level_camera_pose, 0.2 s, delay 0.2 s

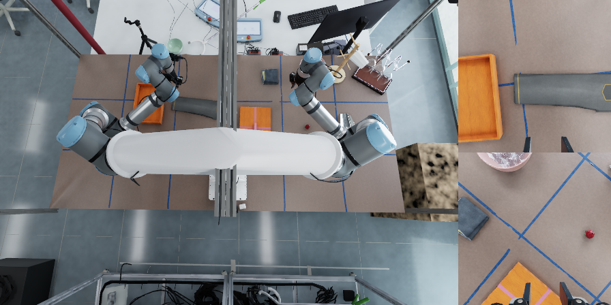R 385 1241 687, 0 100 -1, 62 -1 -78, 39. L -348 1242 717, -1 100 -1, 99 1 -14, 40. Camera 1576, -1 97 23, 100 1 0
R596810422500600499562499422039 L413811429499600499599501486040

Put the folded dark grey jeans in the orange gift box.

R600809421499600500563500422040 L413809429500600500598500482039
